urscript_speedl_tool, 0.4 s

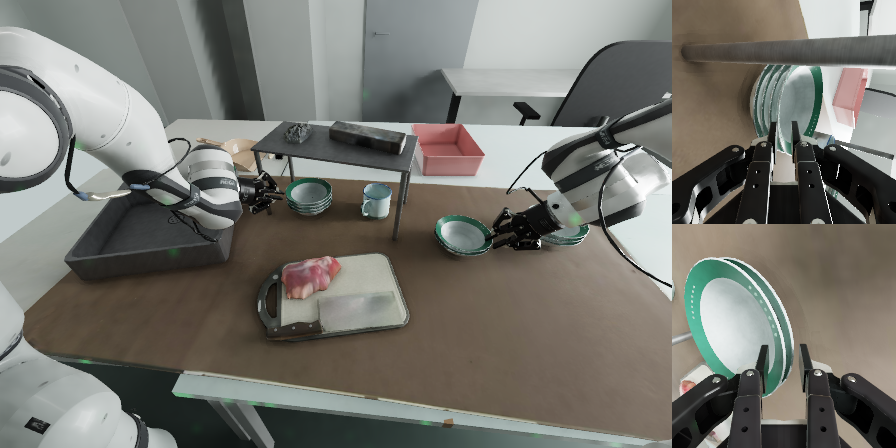R 423 563 575, -51 81 28, 70 58 -42, 30. L -190 512 744, 60 53 60, 40 -85 35, 16. Camera 623, -1 65 76, 100 2 0

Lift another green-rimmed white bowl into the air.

speedl(in_tool([0.000, 0.000, 0.000, 0.00, 0.00, 0.00]), a=5) # right
rq_move(168) # right
speedl(in_tool([-0.001, -0.001, 0.000, 0.00, 0.00, 0.00]), a=5) # left
rq_move(209) # left
